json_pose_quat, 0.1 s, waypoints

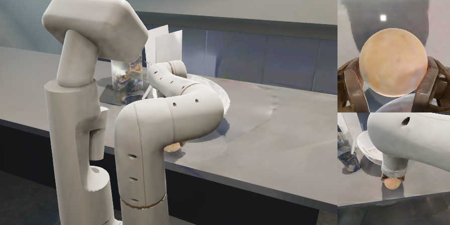R 438 -5 38, 20 6 -98, 7 99 8, 79. Camera -541 -582 645, 78 47 -40, 52 -86 0
{"arm": {"position": [0.438, -0.005, 0.038], "rotation": [0.100, 0.040, 0.994, 0.034], "gripper": 0.079}}

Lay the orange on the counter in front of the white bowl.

{"arm": {"position": [0.440, -0.001, 0.037], "rotation": [0.100, 0.037, 0.994, 0.035], "gripper": 0.102}}
